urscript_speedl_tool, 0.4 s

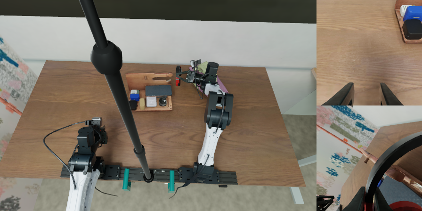R 127 802 655, -95 8 30, 23 82 52, 8. L -276 855 355, 2 56 83, 100 0 -2, 26. Camera 1001, 1 87 49, 100 -1 0

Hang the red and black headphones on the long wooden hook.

speedl(in_tool([-0.018, -0.021, 0.078, -0.05, -0.02, -0.03]), a=5) # right
rq_move(255) # right
speedl(in_tool([0.000, 0.000, 0.000, 0.00, 0.00, 0.00]), a=5) # left
rq_move(182) # left
